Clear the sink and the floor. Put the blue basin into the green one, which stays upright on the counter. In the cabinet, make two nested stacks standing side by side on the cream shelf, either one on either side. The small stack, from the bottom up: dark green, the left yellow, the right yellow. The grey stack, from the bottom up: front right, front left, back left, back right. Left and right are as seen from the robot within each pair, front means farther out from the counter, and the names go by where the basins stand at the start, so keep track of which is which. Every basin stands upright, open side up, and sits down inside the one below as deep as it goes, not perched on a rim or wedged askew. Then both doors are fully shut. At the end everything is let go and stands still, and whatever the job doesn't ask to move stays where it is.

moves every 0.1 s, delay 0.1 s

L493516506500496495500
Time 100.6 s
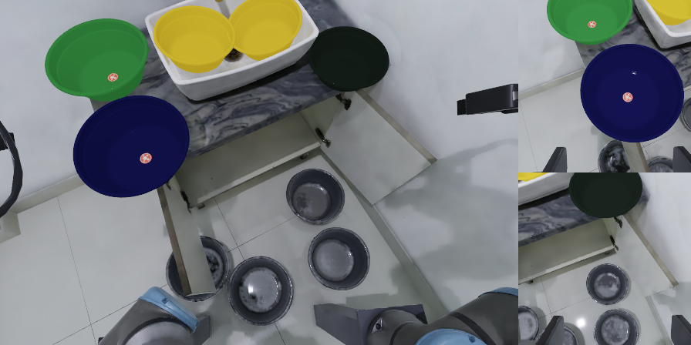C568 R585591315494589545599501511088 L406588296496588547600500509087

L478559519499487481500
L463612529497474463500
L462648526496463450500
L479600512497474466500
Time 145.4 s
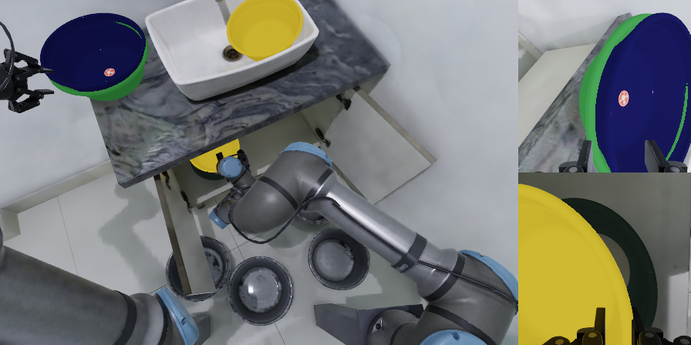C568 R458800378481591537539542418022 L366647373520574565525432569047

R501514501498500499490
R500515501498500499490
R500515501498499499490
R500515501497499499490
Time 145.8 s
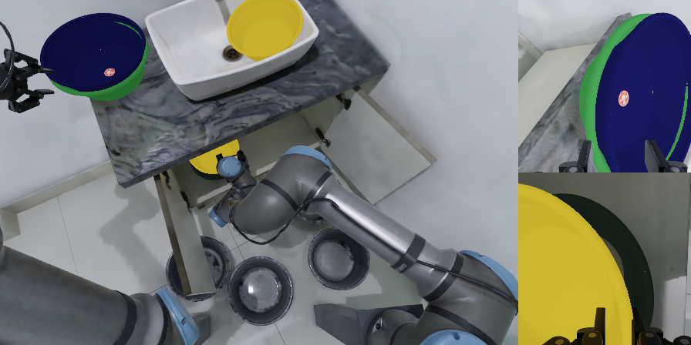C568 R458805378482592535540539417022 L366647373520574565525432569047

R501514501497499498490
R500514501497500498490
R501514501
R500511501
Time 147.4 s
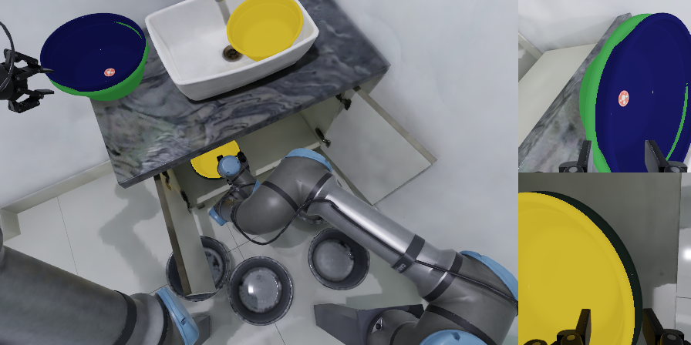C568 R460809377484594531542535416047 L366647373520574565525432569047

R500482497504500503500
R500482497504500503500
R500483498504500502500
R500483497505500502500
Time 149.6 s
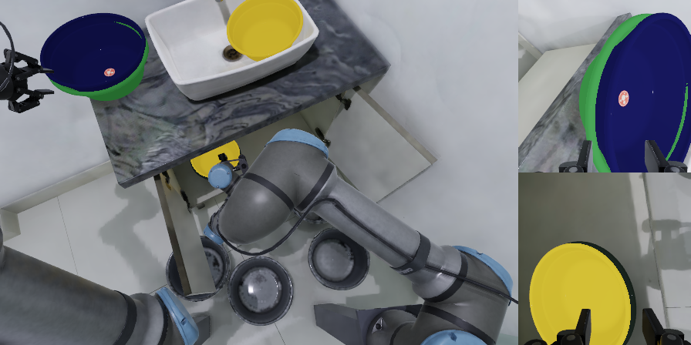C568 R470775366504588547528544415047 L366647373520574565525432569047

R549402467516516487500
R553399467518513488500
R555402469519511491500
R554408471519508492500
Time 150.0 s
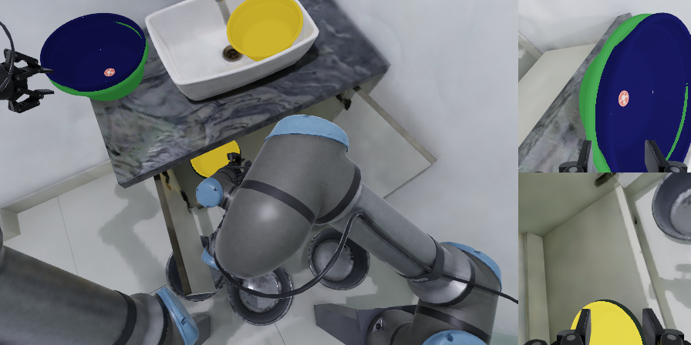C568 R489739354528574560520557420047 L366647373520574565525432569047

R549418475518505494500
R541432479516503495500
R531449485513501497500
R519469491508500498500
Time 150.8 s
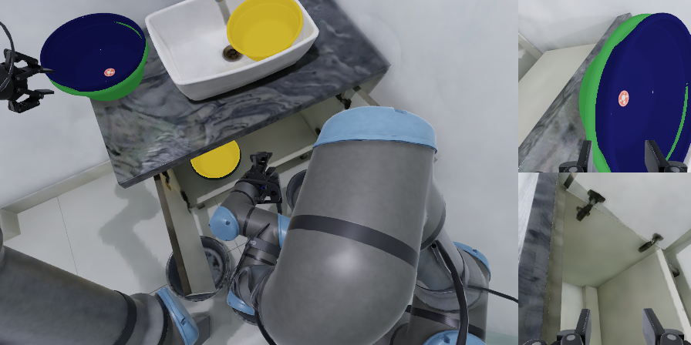C568 R510705344539553576521575437047 L366647373520574565525432569047

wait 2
R495494506500501502500
R484475522499503507500
R473443545499506513500
R469407567500509519500
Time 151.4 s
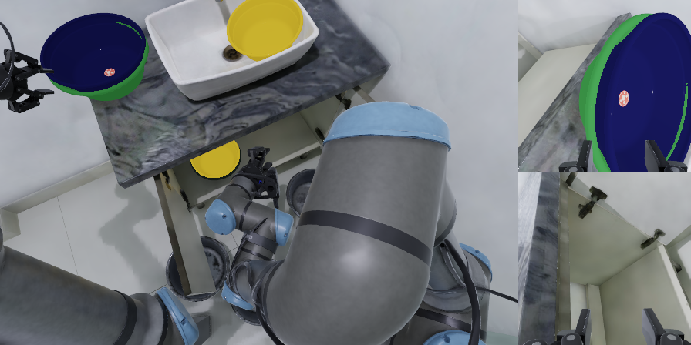C568 R507702346538554575518575437047 L366647373520574565525432569047

R478376579502510522500
R490413552502507514500
R502404549503506514500
R513392548503505514500
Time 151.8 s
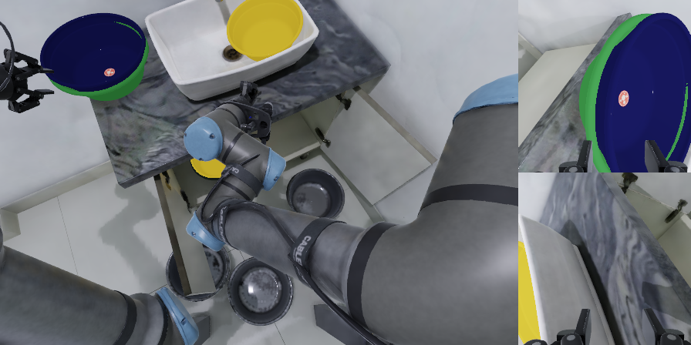C568 R499663372532561572492578437047 L366647373520574565525432569047

R513404542503504513500
R517425527503503509500
R513449516502502506500
R512456514502502505500
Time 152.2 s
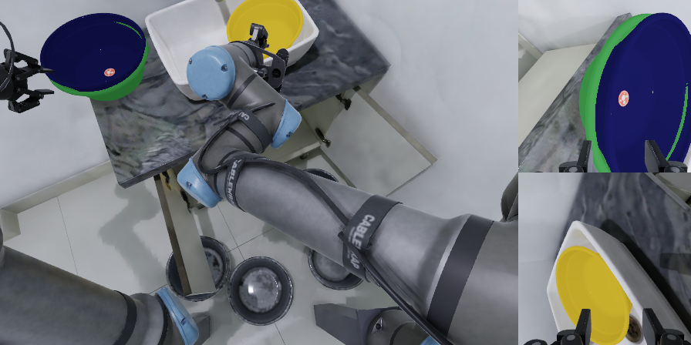C568 R502635384528563572479578440047 L366647373520574565525432569047

R503490502
hold
hold
hold
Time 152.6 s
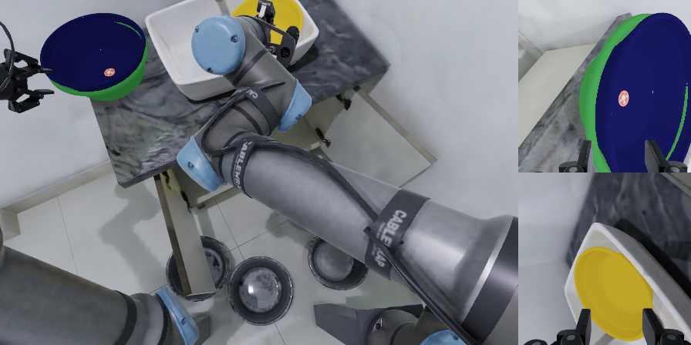C568 R505624387526563573475578442047 L366647373520574565525432569047

R498502503499500500500
R491506510497501500500
R482513520494503500500
R475522529492505501500
R471529535490506502500
R470536538488507502500
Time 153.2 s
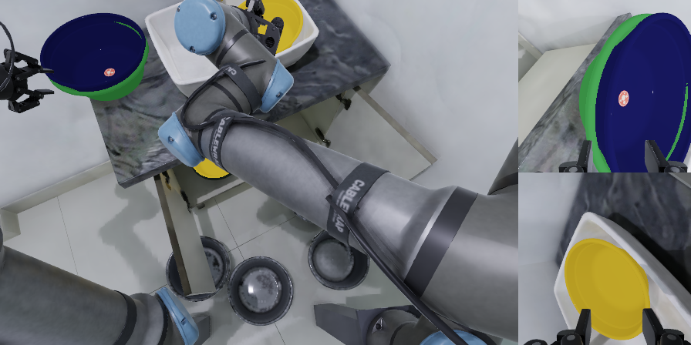C568 R499628393528567568473574438047 L366647373520574565525432569047

R473541538487508502500
R477545536487509501500
R483545532488509501500
R488543526489509501500
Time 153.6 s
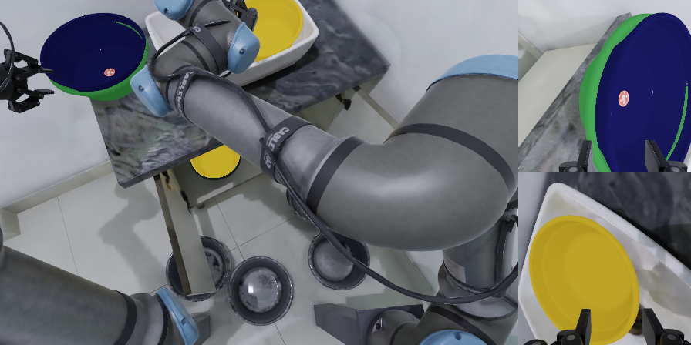C568 R489642407532578554465563431047 L366647373520574565525432569047

R493539520490508501500
R496532514492507501500
R498521508495504501500
R500510504
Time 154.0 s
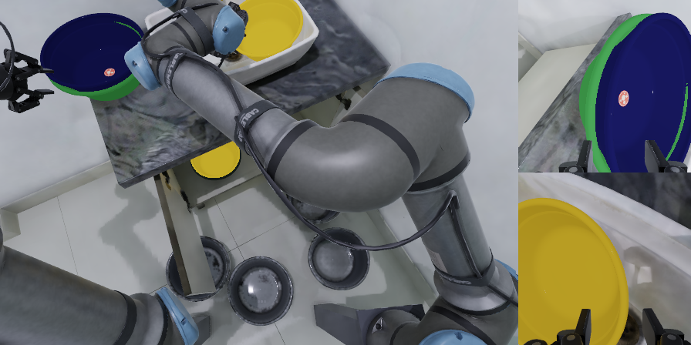C568 R485656415536584539456553427047 L366647373520574565525432569047

R500504501
R501502501
R500502500
R500502500
R500502500
hold
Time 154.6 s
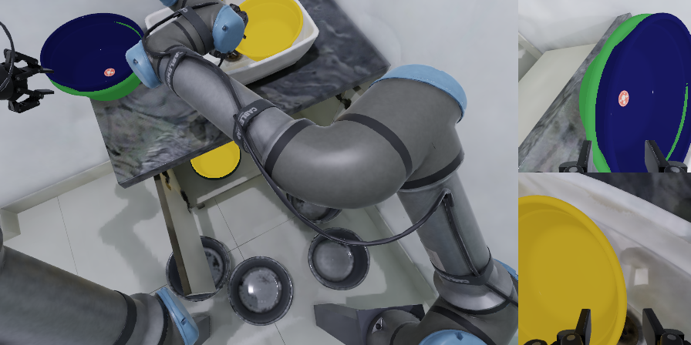C568 R485658416536585538455552427047 L366647373520574565525432569047

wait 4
R502504502500500500491
R504509503500500500491
R505512504500500500492
R505513503
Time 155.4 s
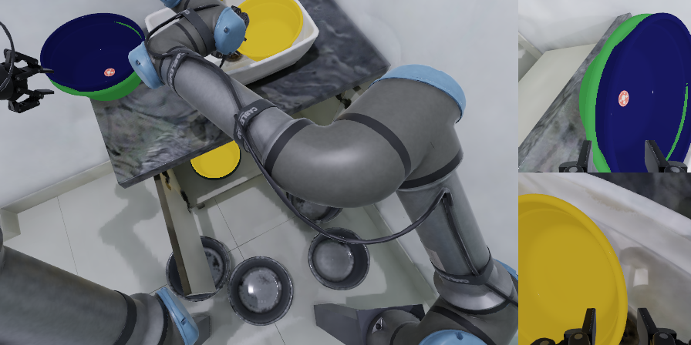C568 R486659416536585538455552427038 L366647373520574565525432569047

R504512504
R504512504499500499500
R504512504
R505512504
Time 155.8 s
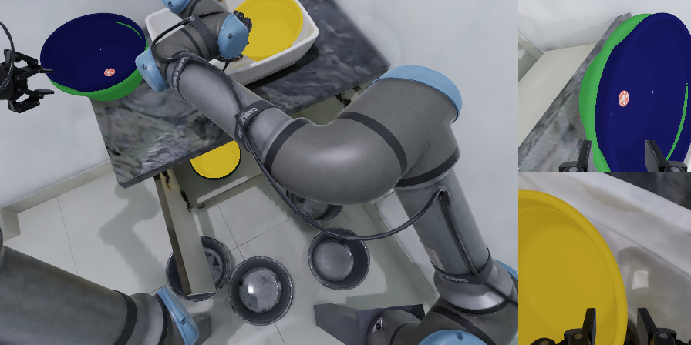C568 R488664418537585538455552427038 L366647373520574565525432569047

R505512504
R505513503
R504512503
R504511503
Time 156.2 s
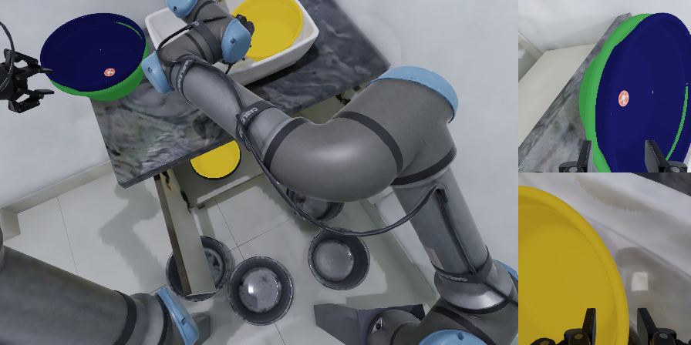C568 R489668419537585537455552427038 L366647373520574565525432569047

R503508502
R502505501499500500462
R500502500499500500462
R500501500499500500463
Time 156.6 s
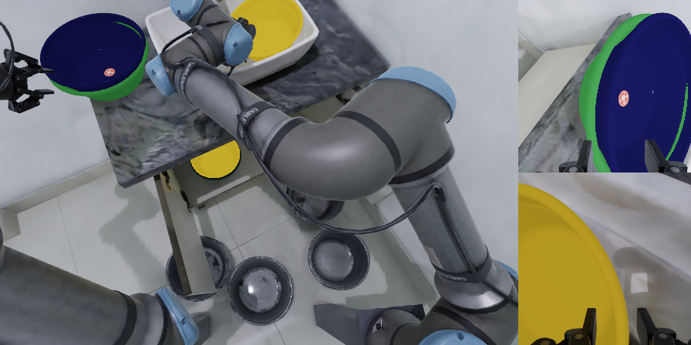C568 R490671420537585537455551427030 L366647373520574565525432569047

R500500500500500500478
R500500500500500500484
R500500500500500500484
R500500500500500500484
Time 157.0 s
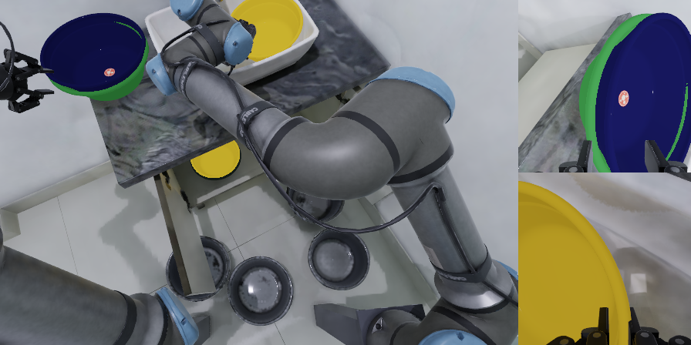C568 R490671420537585537455551426016 L366647373520574565525432569047

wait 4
R501494501
R502489502
R502484503
R502481504
R502481504
R502481504
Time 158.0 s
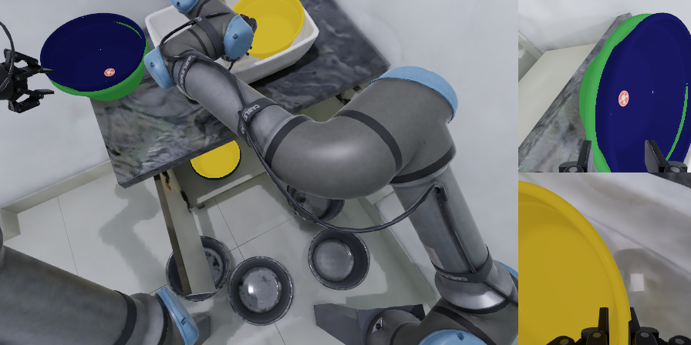C568 R491667421537585536456551426016 L366647373520574565525432569047

R501487503
R501492502
R501496500
R501496500
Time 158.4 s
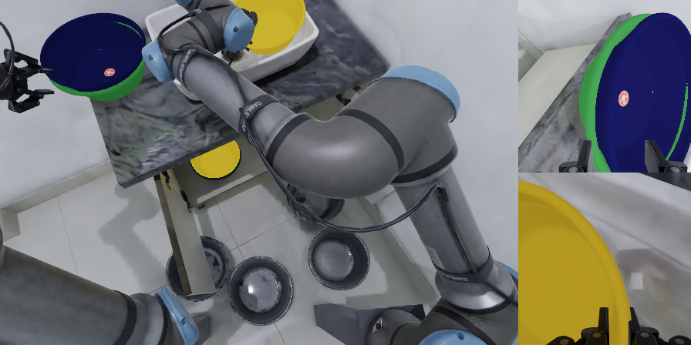C568 R491664422537585536456551426016 L366647373520574565525432569047

R500496500
R500497501
R500497501
R500498500
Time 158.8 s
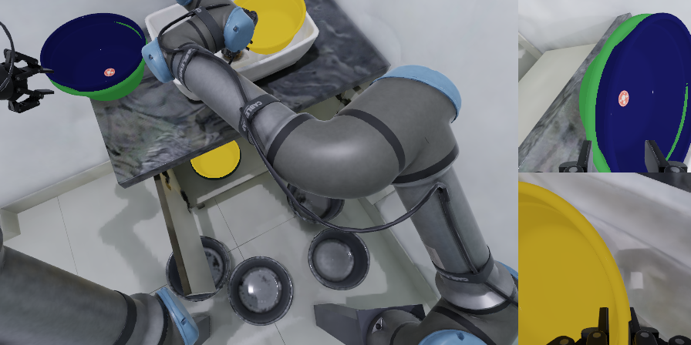C568 R491663422537585536456551426016 L366647373520574565525432569047

hold
hold
hold
hold
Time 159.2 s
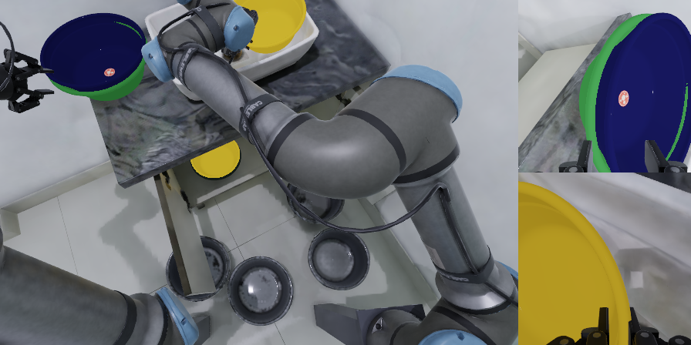C568 R491662422537585537455551426016 L366647373520574565525432569047

R500497499
R501486494501499500490
R502470487503498501490
R503455479505497501490
R506444472507496502490
R511436464508495502490
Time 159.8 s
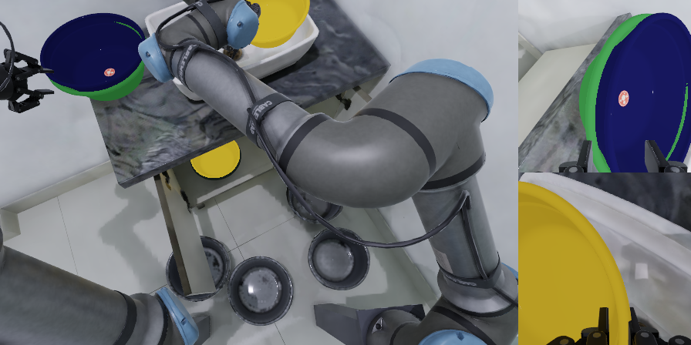C568 R492651416535584541457554428016 L366647373520574565525432569047

R516431456509495503490
R522431450509495503490
R528435445509494503490
R535441442509494503490
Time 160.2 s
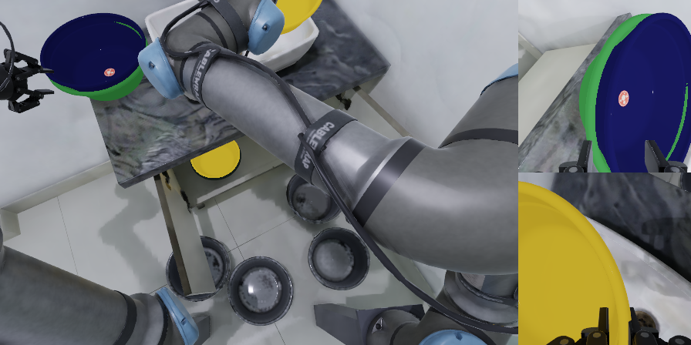C568 R499627400529580552459560431016 L366647373520574565525432569047

R539449441510495503490
R542458441510495503490
R543467444509495503490
R542476448508496502490
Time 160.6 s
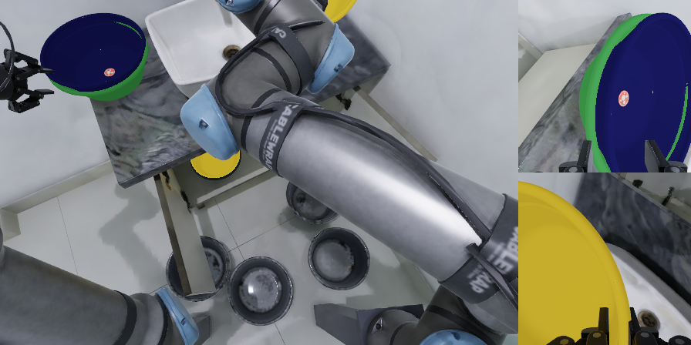C568 R514608378523574564461567436016 L366647373520574565525432569047

R538484456507497502490
R532491463506497502490
R524495473504498502490
R515497484
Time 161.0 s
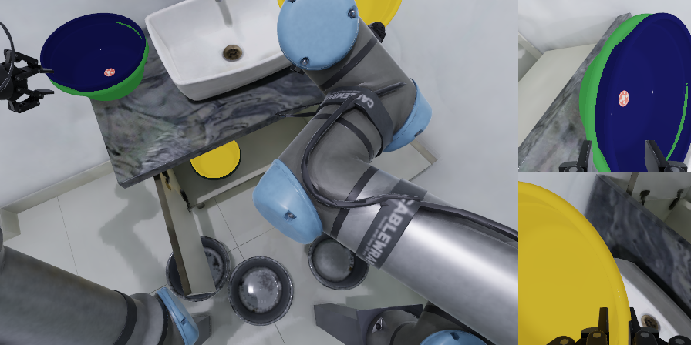C568 R528603362518569571462571441016 L366647373520574565525432569047

R506499494
hold
hold
hold
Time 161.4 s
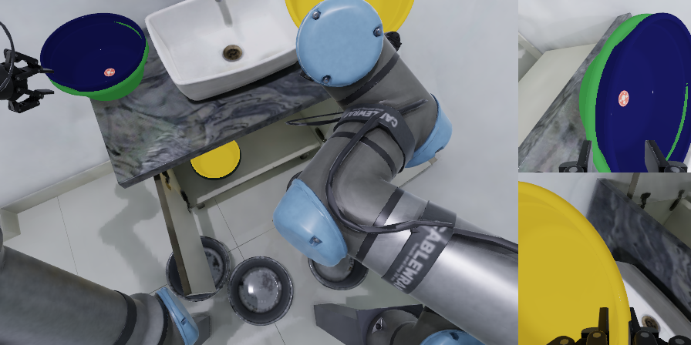C568 R531602360517568571461571442016 L366647373520574565525432569047

hold
R493512497499499500490
R475544489497498499490
R454587475494496497490
R442626456492495494490
R462589466495496496490
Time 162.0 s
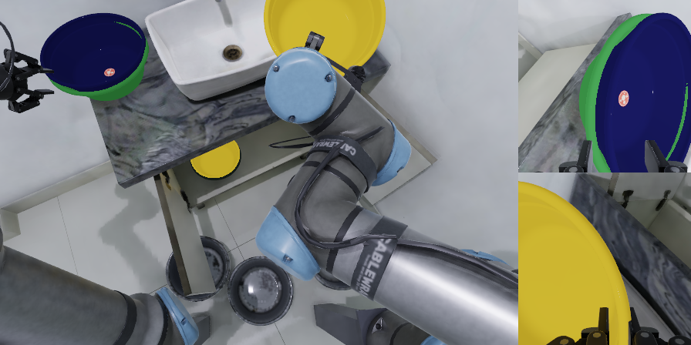C568 R523617356516570569464570438016 L366647373520574565525432569047

R470598454495496495490
R480616437495495493490
R484601443495496493490
R502590442497496492490
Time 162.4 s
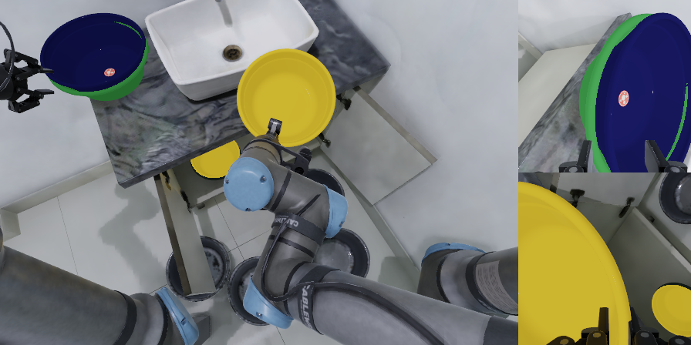C568 R509664334518574564475567430016 L366647373520574565525432569047

R518589437498495491490
R536605421498493487490
R544573440500495490490
R542548458501496492490
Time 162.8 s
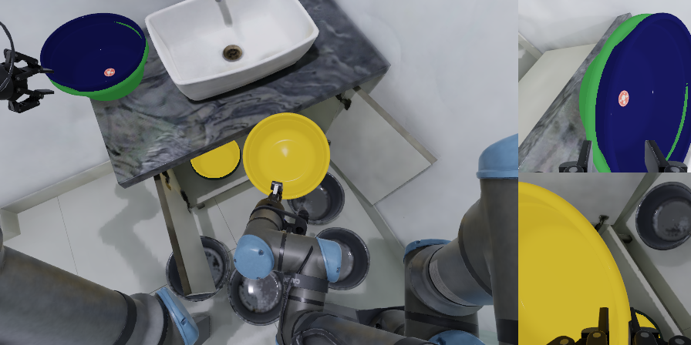C568 R517697311523573564488567427016 L366647373520574565525432569047

R528526476501497495490
R513510490501499497490
R502502498
hold
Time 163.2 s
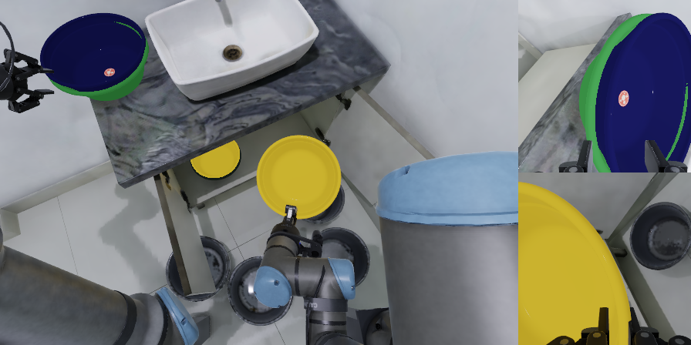C568 R526706302526571565494569427016 L366647373520574565525432569047

hold
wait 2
R497502500499499500490
R488507501498499500490
R476514504495498500490
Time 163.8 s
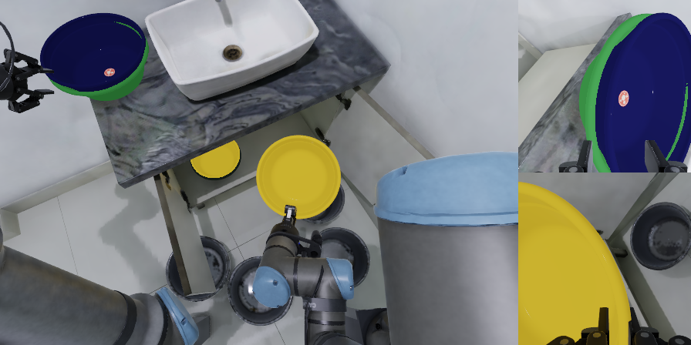C568 R525707302526571565494568427016 L366647373520574565525432569047

R463522507492498499490
R453530512490497499490
R443538517489496499490
R437546524488494500490
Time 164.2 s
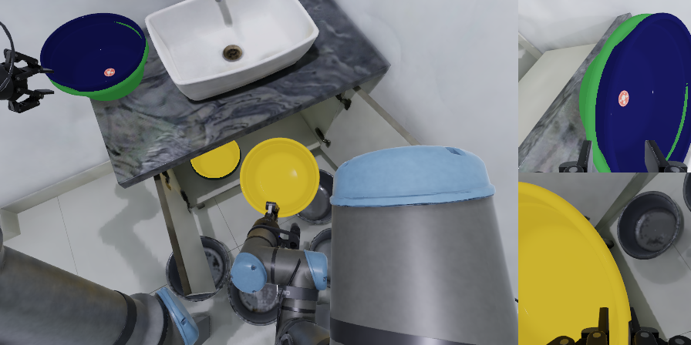C568 R511715305525577559497561421016 L366647373520574565525432569047

R433552531487492501490
R432558540487490502490
R433562548488488503490
R437565556489487504490
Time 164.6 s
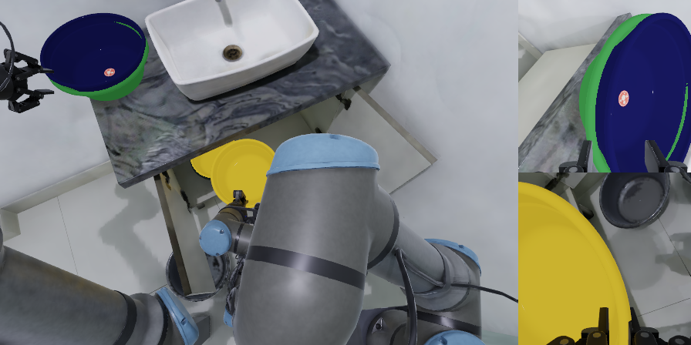C568 R489732315519585549504549413016 L366647373520574565525432569047

R444567561491486505490
R453567565493485506490
R462566567496484507490
R472563568498484507490
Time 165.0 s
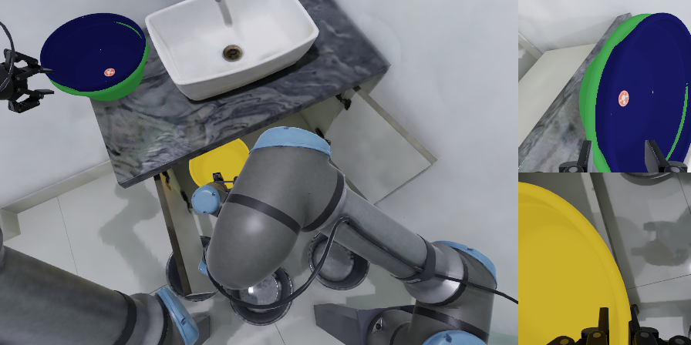C568 R465759340503592540519539410016 L366647373520574565525432569047

R482558565500484506490
R491553560501485506490
R497546552502486505490
R502540545503489505490
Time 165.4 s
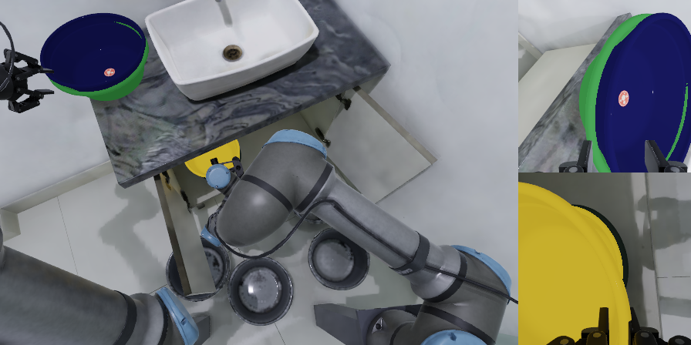C568 R458780363488591539534541415016 L366647373520574565525432569047

R504531536503490504490
R505523526502493503490
R504514515501495501490
R502506507
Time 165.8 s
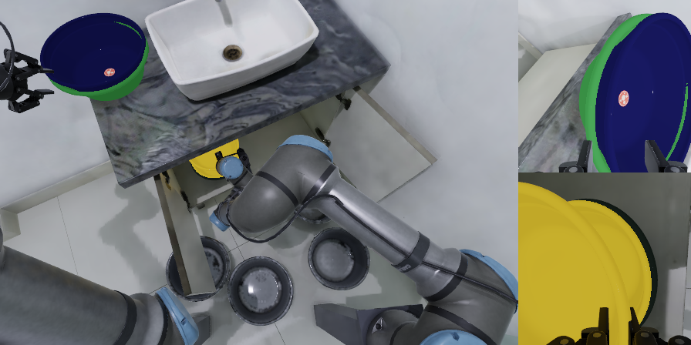C568 R459790376479589540541545421016 L366647373520574565525432569047

R501502502
hold
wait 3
R501505500
R500511500499500499490
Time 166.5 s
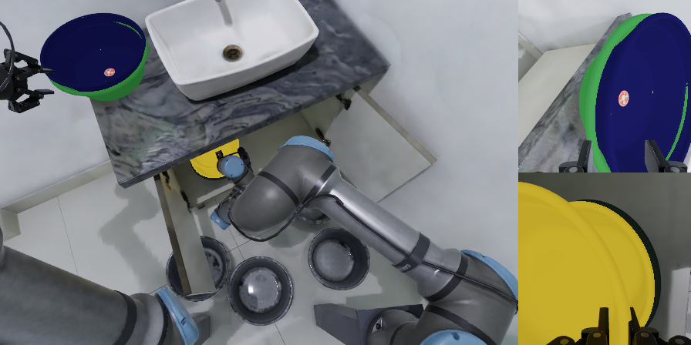C568 R459791377478589540542546422016 L366647373520574565525432569047

R500514500
R500514500498500499490
R500514500498500499490
R500515501497500499490
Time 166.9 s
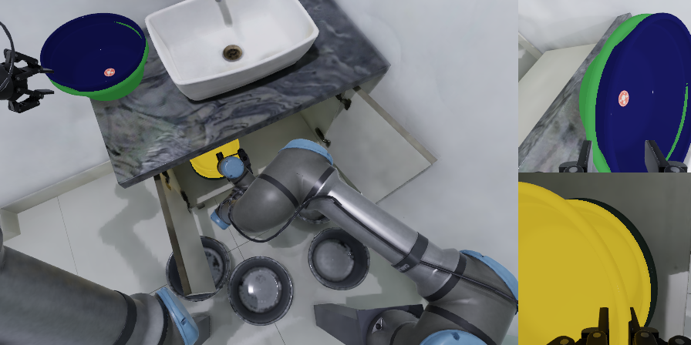C568 R459796377479590539543544421016 L366647373520574565525432569047

R500515501
R500514500498500499490
R500514500498500498490
R500514500
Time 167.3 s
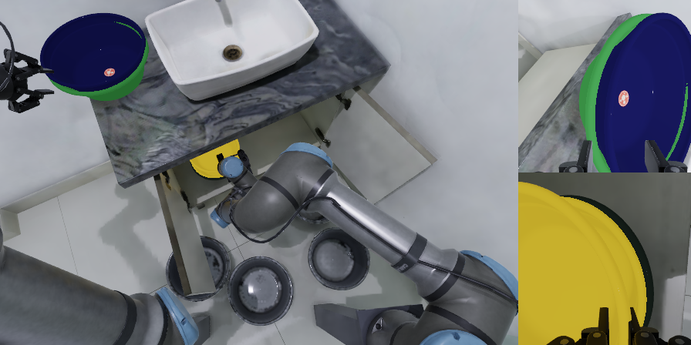C568 R459801377480591537543542420016 L366647373520574565525432569047

R500515500498500499490
R500515500498500499490
R500512500
R500509500499500499490
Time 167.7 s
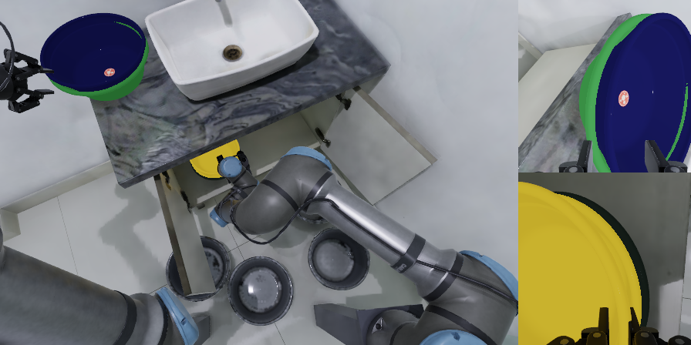C568 R459807377482592534544538419016 L366647373520574565525432569047

R501503500499500500517
R500500500499500500517
R501496499500500500517
R499493499500500500510
